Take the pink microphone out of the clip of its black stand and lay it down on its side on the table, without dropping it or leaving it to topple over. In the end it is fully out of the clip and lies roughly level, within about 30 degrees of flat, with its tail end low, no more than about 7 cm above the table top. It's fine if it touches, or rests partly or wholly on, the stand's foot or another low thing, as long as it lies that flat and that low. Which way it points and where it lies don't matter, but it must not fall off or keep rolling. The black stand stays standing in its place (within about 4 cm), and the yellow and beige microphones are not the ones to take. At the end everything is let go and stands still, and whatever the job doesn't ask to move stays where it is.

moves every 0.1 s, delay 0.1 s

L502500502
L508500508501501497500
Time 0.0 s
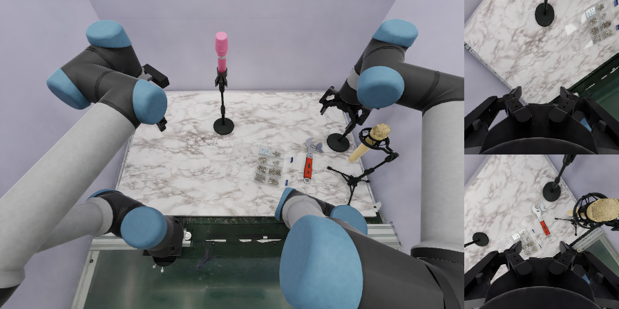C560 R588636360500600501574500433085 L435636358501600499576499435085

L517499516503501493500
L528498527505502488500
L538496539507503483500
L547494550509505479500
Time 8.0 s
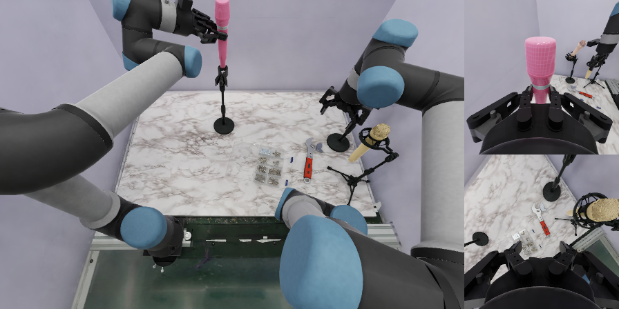C560 R588635360500600501574500433085 L493594419582545535533511406032

L489482497487490511490
L490485497488491510490
L487485496485489512490
L484485495484488513490
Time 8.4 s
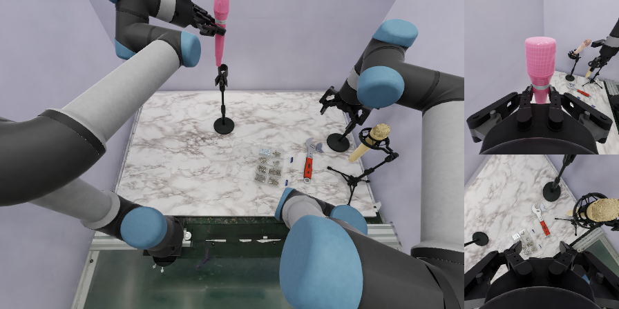C560 R588636360500600501574500433085 L491590419577554535539506408032

L487488495487490511490
L484488495485489513490
L483488494483488514490
L485490495486490512490
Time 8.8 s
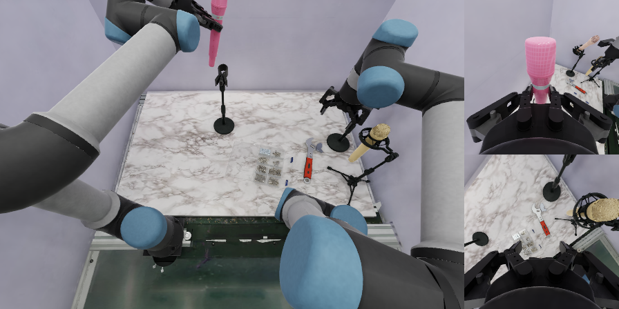C560 R588636360500600501574500433085 L488588419567565534547498412032

L483488494485488513490
L482488494483487514490
L485490495486490511490
L489493496490492508490
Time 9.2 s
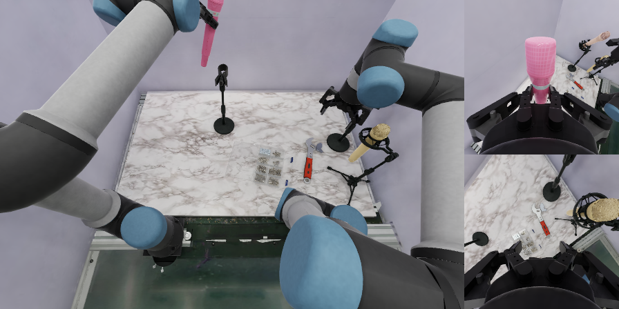C560 R588636360500600501574500433085 L484585418557576531556492417032

L493496497494496505490
L496498498497498503490
L498499499
hold
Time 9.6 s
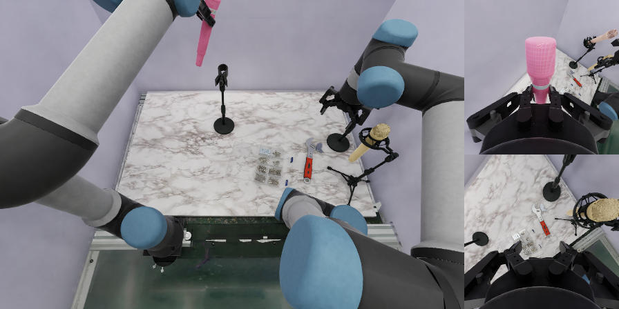C560 R588636360500600501574500433085 L482584417551581528560490421032

hold
hold
hold
hold
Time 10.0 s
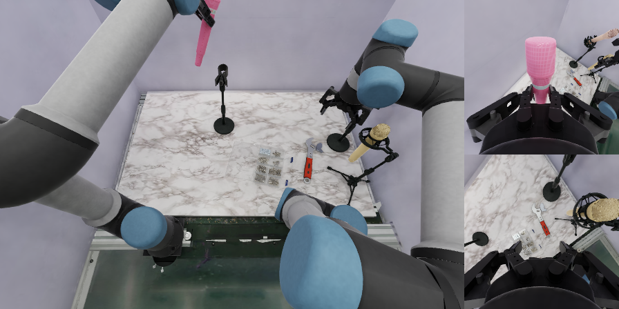C560 R588636360500600501574500433085 L482584417550582528560490421032

hold
L488531511495495503490
L453609532482484514490
L453607531482484514490
L458593526484486512490
L415664523472476522490
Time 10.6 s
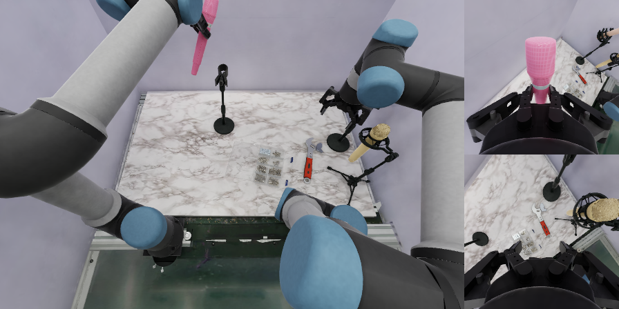C560 R588636360500600501574500433085 L476600422543587524567487427032

L428636515476481518490
L438614510480484515490
L392677489467475526490
L411643485473480521490
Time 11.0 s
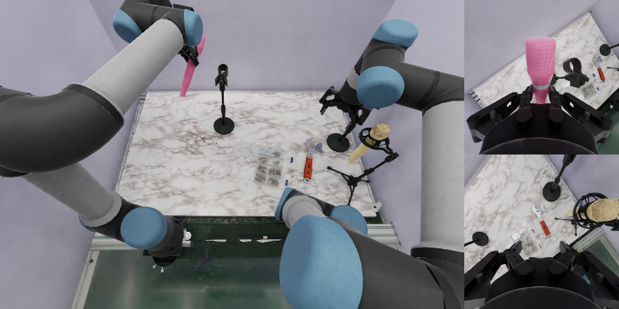C560 R588636360500600501574500433085 L460630427527596512579485441032

L425617484478484517490
L389660452468478525490
L411625456474483520490
L428599461479486516490
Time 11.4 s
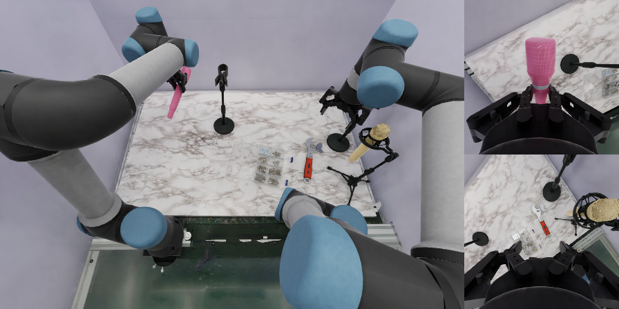C560 R588636360500600501574500433085 L439664422510599493590488458032

L411616436473484520490
L432586447479488515490
L430586440478489516490
L450560454484492511490
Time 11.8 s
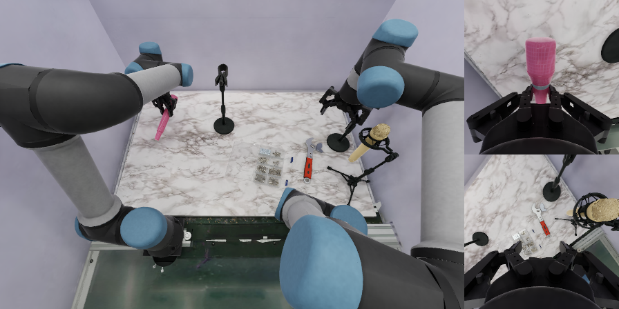C560 R588636360500600501574500433085 L420690410497596474596495472032

L467539467489495508490
L481522480494497504490
L490512488497498502490
L494506493
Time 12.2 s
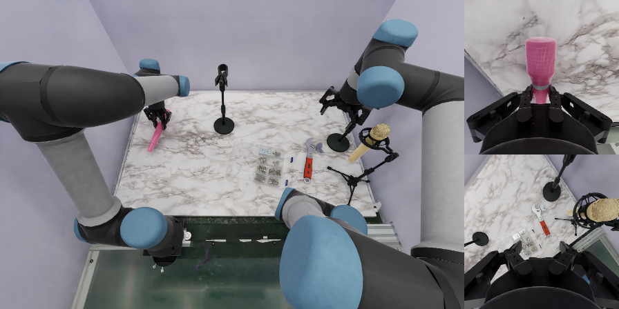C560 R588636360500600501574500433085 L411701402492593464597500477032

L496504495
L497502497
L499501498
hold
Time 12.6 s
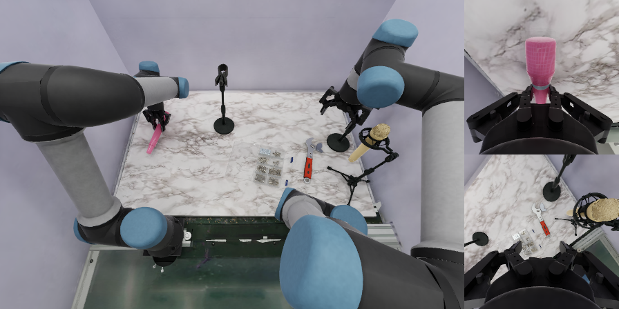C560 R588636360500600501574500433085 L409703400491592462597500478032

hold
hold
L501499502
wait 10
L500504499
L500507500499501500490
L500511500
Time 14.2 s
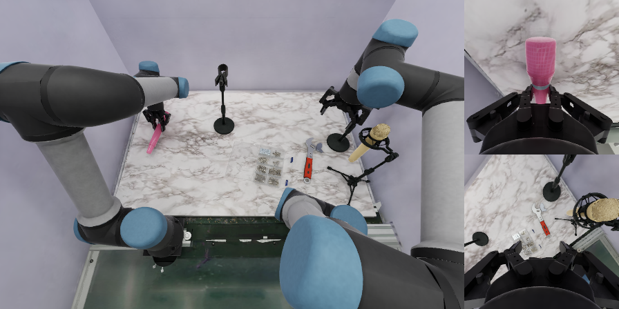C560 R588636360500600501574500433085 L409703400492592463597500478032

L500514500
L500513500
L500512500
L499509499
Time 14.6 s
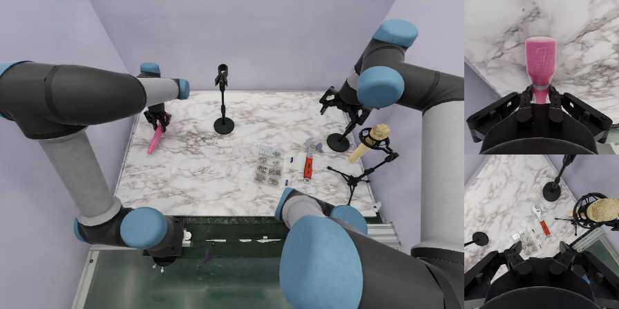C560 R588636360500600501574500433085 L410705401491592462597500477032

L499507499
L499505498500500501530
L499503498500500501530
L499502498500500501530
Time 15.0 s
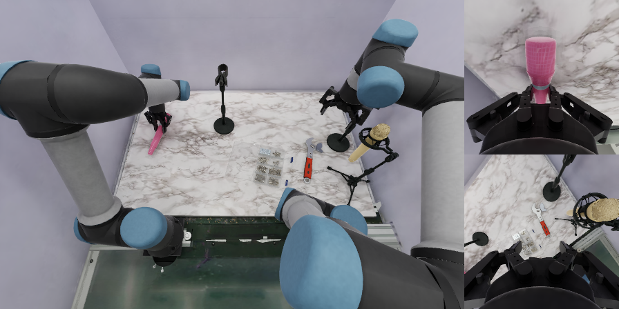C560 R588636360500600501574500433085 L410707401491592462597500477032

L499502498500500500530
L499502498500500500525
L500501498500500500510
hold
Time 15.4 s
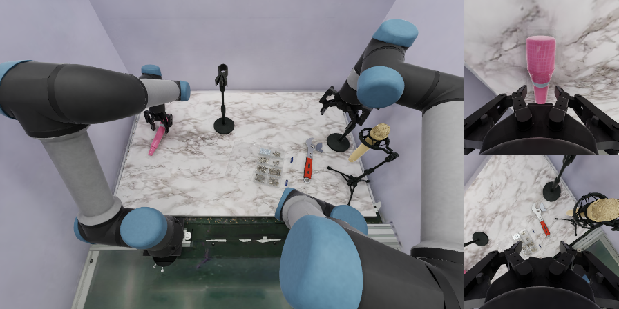C560 R588636360500600501574500433085 L410707401491592462597500477062

hold
hold
hold
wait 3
L500493501500500500524
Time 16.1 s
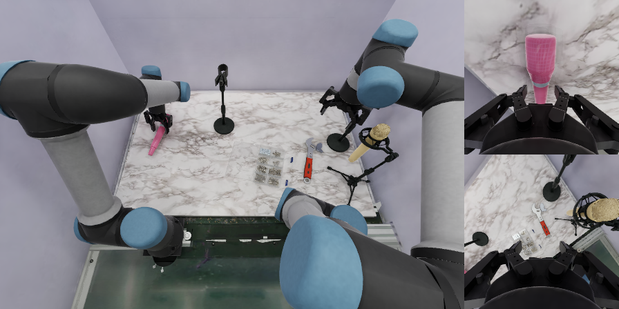C560 R588636360500600501574500433085 L409707400491592462597500477061

L500487501500500500524
L500481501500500500524
L500477502500500500524
L500480502500500500511
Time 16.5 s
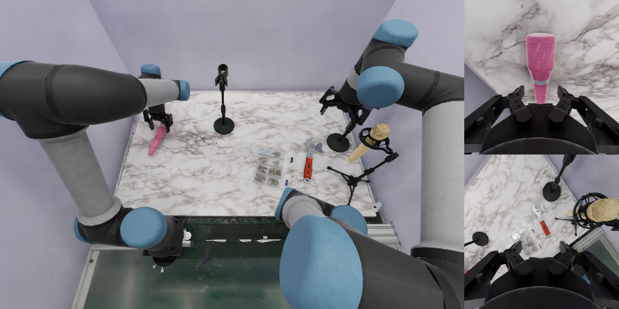C560 R588636360500600501574500433085 L409705400491592462597500477079

L500480502
L500479502
L500477502
L500475502
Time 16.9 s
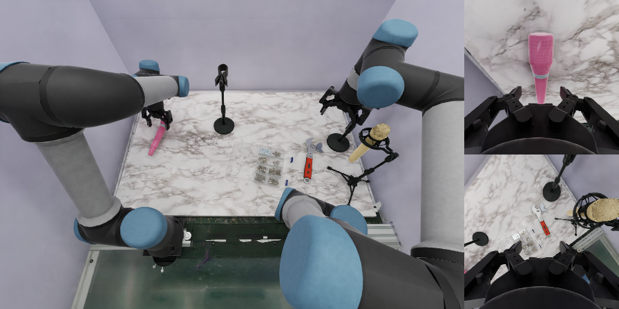C560 R588636360500600501574500433085 L409701400491592462597500477085

L500474501
L500474501
L500474501
L500474502
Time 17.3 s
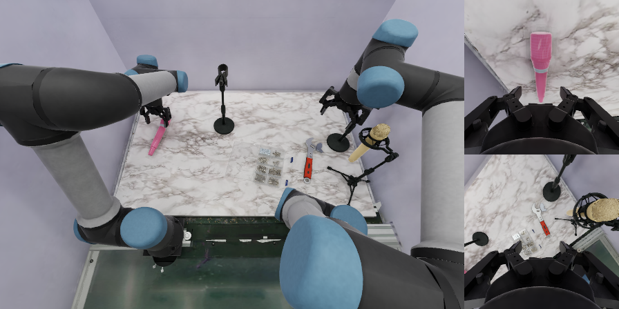C560 R588636360500600501574500433085 L409695400491592462597500477085

L500478502
L500484502
L500489502
L500493501
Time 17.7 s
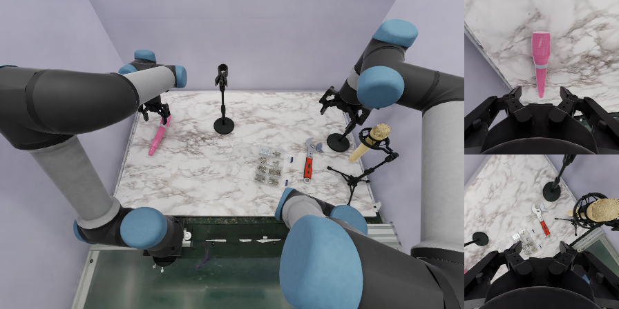C560 R588636360500600501574500433085 L410690400491592462597500477085

L500496501
L500497501
L500498502
L500498502
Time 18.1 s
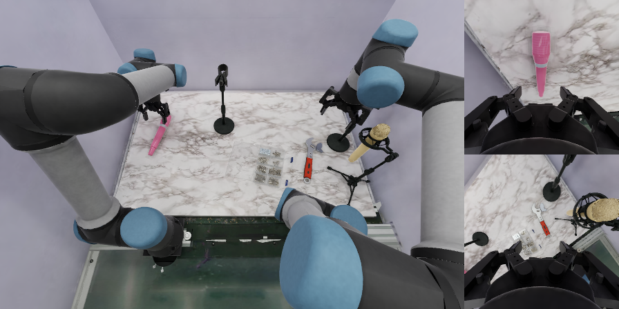C560 R588636360500600501574500433085 L409689400491592462597500477085

hold
hold
hold
hold
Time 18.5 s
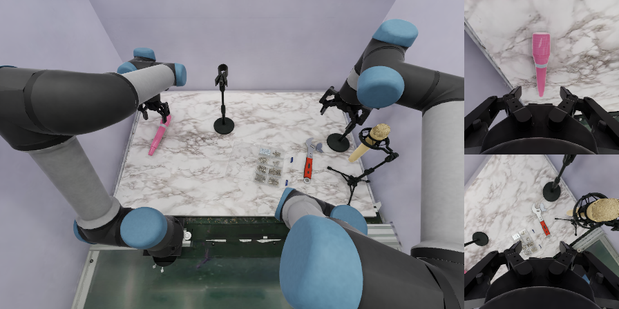C560 R588636360500600501574500433085 L410688401491592462597500477085

hold
hold
hold
hold
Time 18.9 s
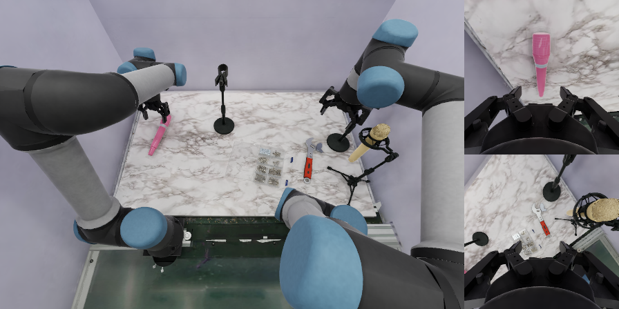C560 R588636360500600501574500433085 L410688401491592462597500477085

hold
hold
hold
hold
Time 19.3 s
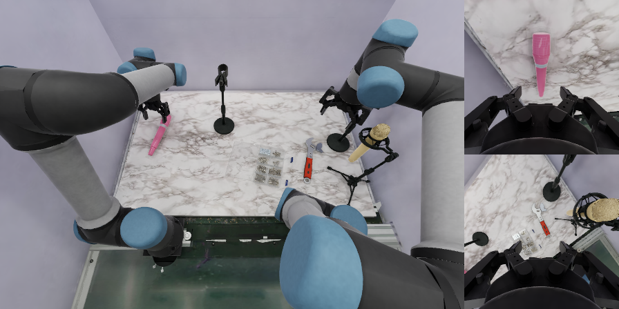C560 R588636360500600501574500433085 L410688401491592462597500477085

hold
hold
hold
hold
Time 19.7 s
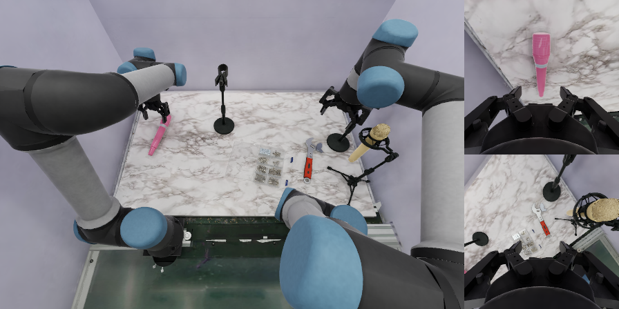C560 R588636360500600501574500433085 L410688401491592462597500477085

done
